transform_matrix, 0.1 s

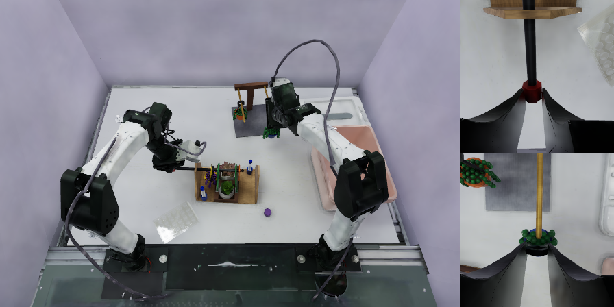R 436 -151 160, 70 8 -71, 12 -99 0, 26. L 271 200 126, -2 -35 -94, -100 4 0, 22. Camera -174 6 948, 52 0 -86, 0 -100 0
right matrix: 0.708 0.120 0.696 0.436 0.085 -0.993 0.085 -0.151 0.701 -0.001 -0.713 0.160; gripper: 0.026
left matrix: -0.036 -0.999 -0.018 0.271 -0.935 0.040 -0.353 0.200 0.353 0.004 -0.936 0.126; gripper: 0.022

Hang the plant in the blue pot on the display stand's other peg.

right matrix: 0.705 0.120 0.699 0.442 0.087 -0.993 0.082 -0.151 0.704 0.003 -0.711 0.157; gripper: 0.000
left matrix: -0.035 -0.999 -0.018 0.271 -0.935 0.040 -0.351 0.201 0.352 0.005 -0.936 0.126; gripper: 0.000
